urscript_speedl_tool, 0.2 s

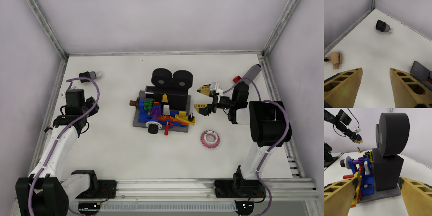R 145 833 523, -96 9 27, 28 5 96, 79. L -344 811 471, -20 71 67, 87 -18 46, 55. Camera 966, -2 87 49, 100 2 0

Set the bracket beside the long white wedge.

speedl(in_tool([0.000, 0.000, 0.000, 0.00, 0.00, 0.00]), a=5) # right
rq_move(37) # right
speedl(in_tool([-0.004, -0.117, 0.031, 0.20, 0.12, -0.09]), a=5) # left
rq_move(104) # left
